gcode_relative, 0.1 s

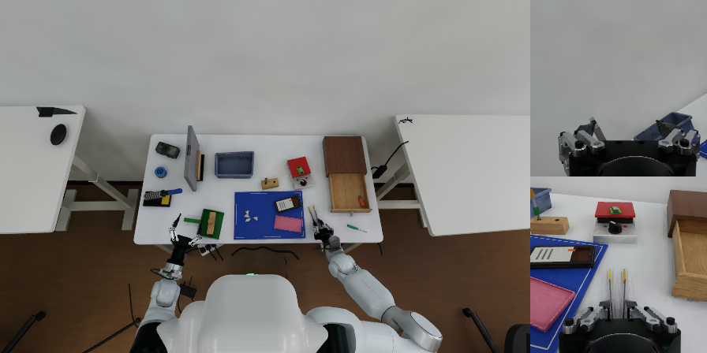R 445 -323 9, 80 18 -57, 23 -97 0, 22. L 410 231 212, 96 -26 5, -22 -87 -45, 83. Camera 77 -47 1375, 40 -2 -91, -3 -100 2

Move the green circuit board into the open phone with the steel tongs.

T1 G91 G1 X1.8 Y0.4 Z10.7 A0.0 B0.3 C0.0 S18.1
